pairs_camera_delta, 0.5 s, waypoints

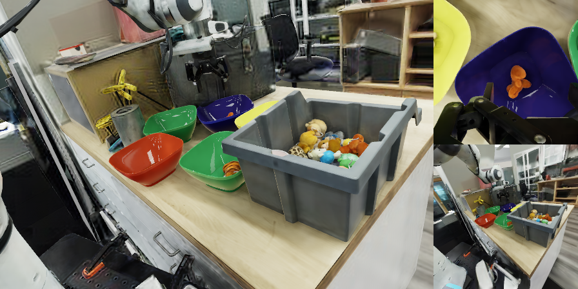R -12 -177 902, 23 86 46, -89 0 45, 87. Camera 434, -23 -85 -47

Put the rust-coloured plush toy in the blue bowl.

position x=+1 y=+0 z=+2 rotation rx=+0.4 ry=+0.1 rz=+0.0 grip=+1
